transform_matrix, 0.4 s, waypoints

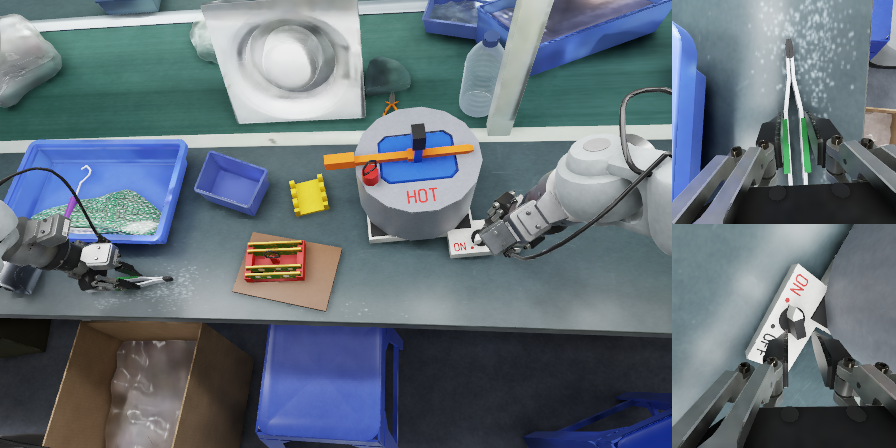R 512 -115 82, 27 22 -94, 72 60 35, 25. L 417 565 13, 5 -32 -95, -99 -15 0, 20. Camera 141 34 850, 44 15 -89, 8 -99 -12
right matrix: -0.639 0.719 0.271 0.512 0.769 0.599 0.223 -0.115 -0.002 0.351 -0.936 0.082; gripper: 0.025
left matrix: 0.139 -0.989 0.049 0.417 -0.937 -0.148 -0.317 0.565 0.321 -0.002 -0.947 0.013; gripper: 0.020

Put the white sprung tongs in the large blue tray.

right matrix: -0.641 0.719 0.269 0.512 0.767 0.599 0.228 -0.115 0.002 0.353 -0.936 0.082; gripper: 0.026
left matrix: 0.136 -0.989 0.052 0.417 -0.938 -0.145 -0.316 0.565 0.320 -0.006 -0.947 0.058; gripper: 0.000
